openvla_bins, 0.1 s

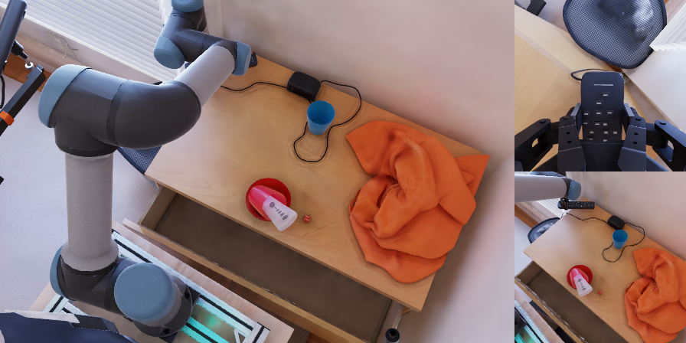R -159 -303 1488, 3 38 92, -20 -90 38, 44. Camera 1323, 0 -38 -93

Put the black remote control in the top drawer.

132 132 111 128 128 128 10
